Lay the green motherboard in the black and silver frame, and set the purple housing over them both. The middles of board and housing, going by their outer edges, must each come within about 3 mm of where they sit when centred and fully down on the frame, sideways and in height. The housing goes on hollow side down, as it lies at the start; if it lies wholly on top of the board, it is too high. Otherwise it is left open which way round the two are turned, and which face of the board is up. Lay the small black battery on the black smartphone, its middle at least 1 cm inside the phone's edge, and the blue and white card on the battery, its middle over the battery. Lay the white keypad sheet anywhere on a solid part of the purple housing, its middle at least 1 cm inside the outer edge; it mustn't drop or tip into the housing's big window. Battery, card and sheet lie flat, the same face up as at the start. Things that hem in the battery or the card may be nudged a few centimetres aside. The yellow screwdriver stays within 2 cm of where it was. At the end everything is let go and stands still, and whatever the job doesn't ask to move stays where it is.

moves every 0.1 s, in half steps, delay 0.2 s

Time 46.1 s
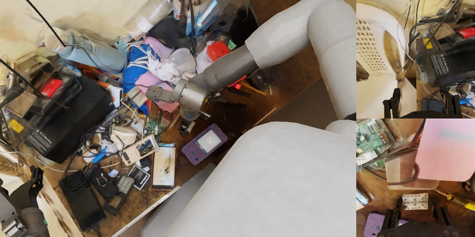C572 R509735320500600500545500589045e573626344 L406677270447560560576501565073e481664169

R503502499500500500493
R501502498500500500493
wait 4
R503490499
R504478498
R499474497
R496480495500502500490
R496486492500504500490
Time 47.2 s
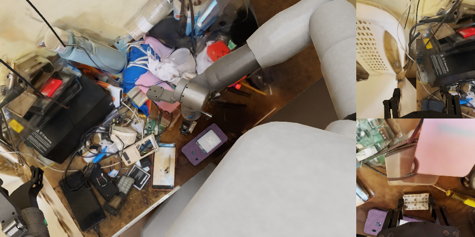C572 R510733319501600500545500589043e574625344 L406677270447560560576501565073e481664169

R496490481499512502490
R497492472501516503490
R501494467499516502490
R500496476499510502504
R499496477499512502490
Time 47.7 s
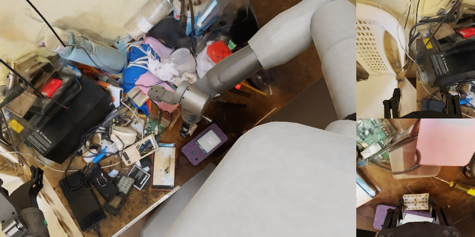C572 R510731316501600501553499585043e574625344 L406677270447560560576501565073e481664169

R499496473500516500493
R500496468500514500493
R500496468499512502493
R500498476499510502490
R500498478499510502490
